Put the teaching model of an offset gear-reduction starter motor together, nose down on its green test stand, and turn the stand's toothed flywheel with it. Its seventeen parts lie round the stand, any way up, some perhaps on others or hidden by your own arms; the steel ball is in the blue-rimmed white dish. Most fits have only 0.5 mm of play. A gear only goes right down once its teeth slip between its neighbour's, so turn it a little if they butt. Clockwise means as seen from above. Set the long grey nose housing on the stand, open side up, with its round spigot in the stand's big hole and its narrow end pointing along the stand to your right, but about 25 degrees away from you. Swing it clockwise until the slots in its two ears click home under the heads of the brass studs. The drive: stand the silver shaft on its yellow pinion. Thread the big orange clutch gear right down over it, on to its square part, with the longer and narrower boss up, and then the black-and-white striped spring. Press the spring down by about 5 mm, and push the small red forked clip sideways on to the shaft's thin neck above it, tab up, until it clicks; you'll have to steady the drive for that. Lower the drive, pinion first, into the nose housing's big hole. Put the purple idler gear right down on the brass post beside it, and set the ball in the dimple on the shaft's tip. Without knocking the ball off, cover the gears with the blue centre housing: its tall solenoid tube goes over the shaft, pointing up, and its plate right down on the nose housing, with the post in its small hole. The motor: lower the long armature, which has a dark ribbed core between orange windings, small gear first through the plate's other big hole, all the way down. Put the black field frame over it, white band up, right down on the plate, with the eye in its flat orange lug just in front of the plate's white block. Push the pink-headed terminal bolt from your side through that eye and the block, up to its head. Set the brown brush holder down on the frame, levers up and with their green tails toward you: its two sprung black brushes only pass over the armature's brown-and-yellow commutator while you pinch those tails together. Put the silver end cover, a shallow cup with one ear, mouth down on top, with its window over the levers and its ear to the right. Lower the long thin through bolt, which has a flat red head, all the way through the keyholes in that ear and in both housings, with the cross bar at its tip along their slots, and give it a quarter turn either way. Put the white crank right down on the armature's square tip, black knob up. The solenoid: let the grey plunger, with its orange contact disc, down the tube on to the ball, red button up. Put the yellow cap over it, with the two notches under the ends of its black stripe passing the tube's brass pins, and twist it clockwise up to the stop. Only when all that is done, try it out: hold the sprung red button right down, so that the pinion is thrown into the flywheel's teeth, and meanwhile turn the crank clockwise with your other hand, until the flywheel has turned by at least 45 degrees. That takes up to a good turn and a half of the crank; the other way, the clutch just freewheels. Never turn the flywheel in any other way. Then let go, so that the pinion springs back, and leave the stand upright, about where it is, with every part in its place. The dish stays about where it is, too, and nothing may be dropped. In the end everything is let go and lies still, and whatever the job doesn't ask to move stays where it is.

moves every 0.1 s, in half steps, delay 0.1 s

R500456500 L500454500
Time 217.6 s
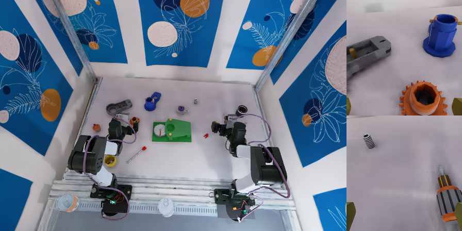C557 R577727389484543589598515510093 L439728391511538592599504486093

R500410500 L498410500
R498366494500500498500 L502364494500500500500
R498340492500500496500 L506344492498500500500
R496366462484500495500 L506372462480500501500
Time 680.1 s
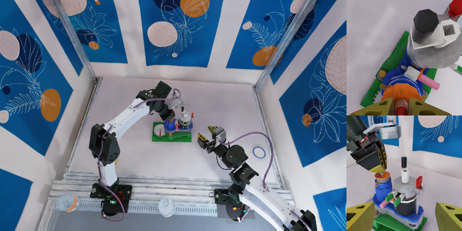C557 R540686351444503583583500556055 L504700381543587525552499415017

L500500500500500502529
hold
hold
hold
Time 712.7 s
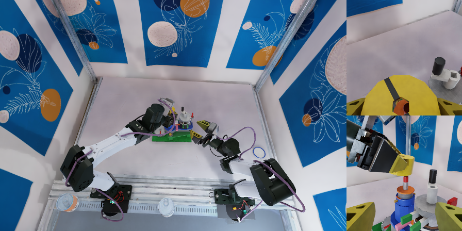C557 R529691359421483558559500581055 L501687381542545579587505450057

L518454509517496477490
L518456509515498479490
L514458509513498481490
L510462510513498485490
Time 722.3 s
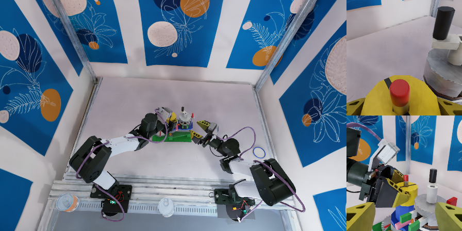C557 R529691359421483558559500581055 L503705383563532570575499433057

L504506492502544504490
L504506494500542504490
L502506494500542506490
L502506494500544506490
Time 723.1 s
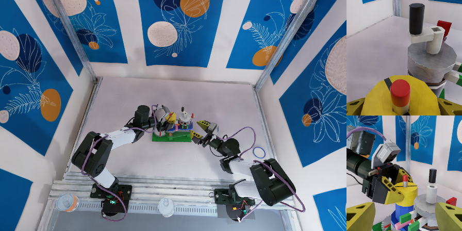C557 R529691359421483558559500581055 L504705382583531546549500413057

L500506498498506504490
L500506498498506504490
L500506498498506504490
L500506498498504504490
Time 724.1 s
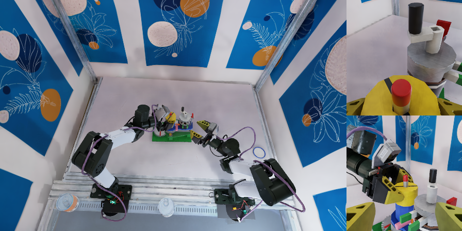C557 R529691359421483558559500581055 L504705382583531546548500412057

L500502500500500500532
L500494500502500498522
L500474502508500496500
L502466504512500493500
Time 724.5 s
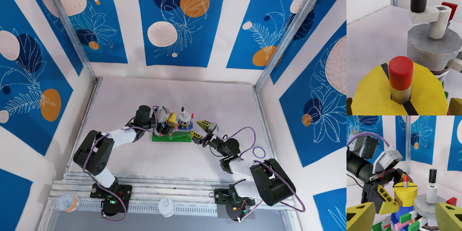C557 R529691359421483558559500581055 L503710381582537544548497412088

L502466504512500493500
L502466504512500493500
L502468504512500493500
L502470504510500494500
L500474502508500496500
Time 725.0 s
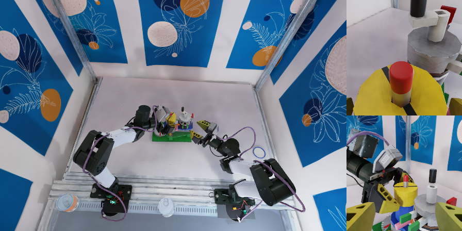C557 R529691359421483558559500581055 L504708381583535544548498412088

L500484500
L500492500
hold
hold
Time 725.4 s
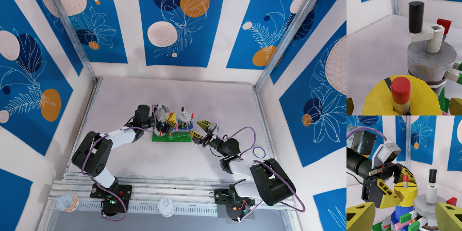C557 R529691359421483558559500581055 L504705382583532546548500412088

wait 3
R495496514493492488500 L487500489496502500500
R489490529487482477500 L473500477
R486492535480474467495 L457492470488498501500
R481510529472468459495 L448488464480492501500
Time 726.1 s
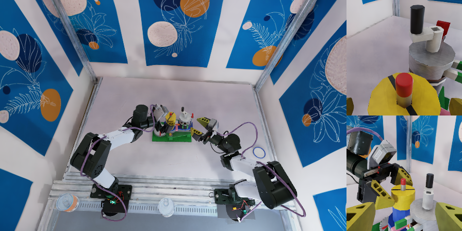C557 R529685364418487555556497583053 L500703380583531546549500413088

R479536521464466456500 L461476474468482497490
R483544517464466454500 L471474481458474492490
R485536525468466455500 L488472493448468490485
R487536533472466455500 L498462504447462488490
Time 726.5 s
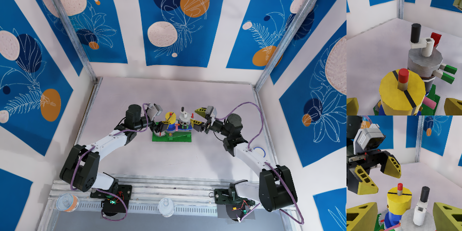C557 R527681369411505545545494589051 L495696377581532549554492416077

R488540543472468457494 L505448512449460486484
R488542547474468457494 L508444510453460486489
R488552539474466457495 L504452510451458486494
R489562531472466457500 L502462510451458486500
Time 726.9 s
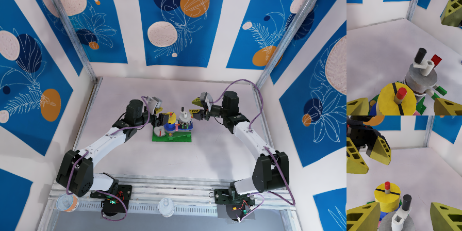C557 R525679381409525534532492594045 L496687379576535555564472429059

R494564502473472469500 L502472508451458486500
R501558478475480481500 L502478508453458484500
R502548466479488489500 L502486508453458484494
R501530474486492495500 L502494510453458486494
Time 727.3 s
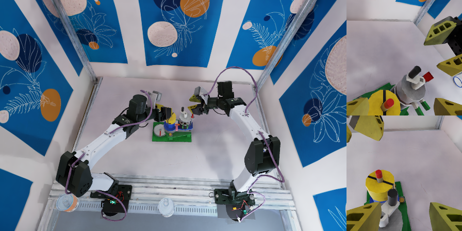C557 R524684385412541522522495598044 L498679380570540559571452449057

R499520482490492498500 L505504512453458486484
R499518486492494498500 L507512514453458486487
R498514490494494500500 L509524514451458488481
R498510496494496500500 L507528514451458488487
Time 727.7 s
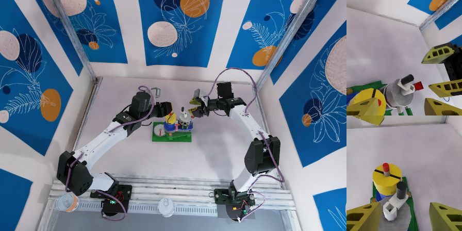C557 R524685384412543519520497598044 L499676380565545562573439468038

R498506498 L507526512451458488493
L507524512453458488500
L509526512453458488500
R498496502 L508528510453460488500
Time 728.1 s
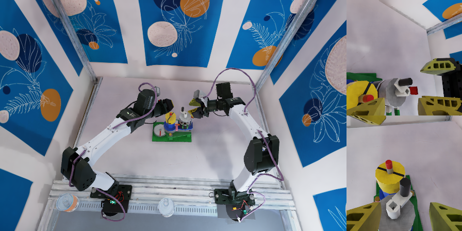C557 R524687383412544517518500598044 L500677382559552562570429493029

R500496502 L508532510454460490493
L508532510454460490493
L510534508454460490483
L510538508454460490487
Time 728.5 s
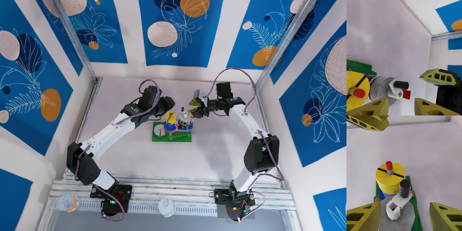C557 R524686383412544517518499598044 L502678383553560560561424521016

L510540506452460490484
L510542506452460492491
L506546504462468496500
L502548500472476501500
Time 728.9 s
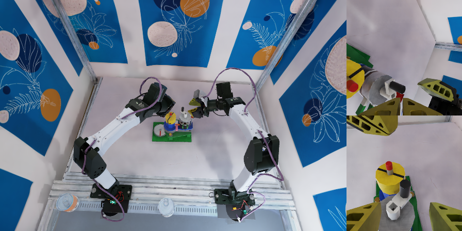C557 R524686383412544517518499598044 L504680385550566556550425544000

L498550496480482505500
L500548498484486507500
L502554500486488507500
L502560500486488509500
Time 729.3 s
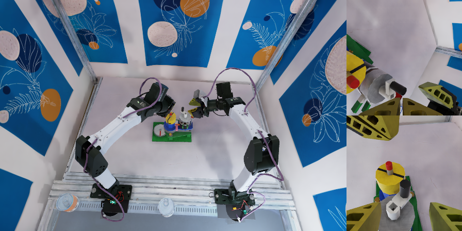C557 R524686383412544517518499598044 L504681385549568555545426550000

L502558502486490511500
L504548504490492508500
L504540504492494508500
L502536502494494508500
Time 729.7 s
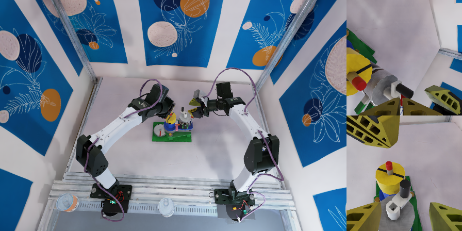C557 R524686383412544517518499598044 L504684384548569553544428553000

L502536504494494510500
L502536504494494510500
L502532502494496508500
L500522502496496506500
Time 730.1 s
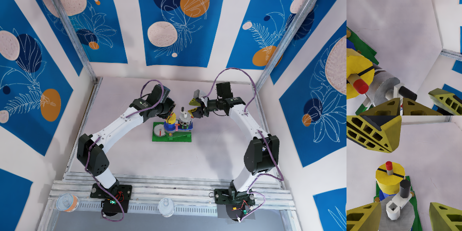C557 R524686383412544517518499598044 L505687385546572553545430555000

L496510500
L498506498
L498506498
L500504496
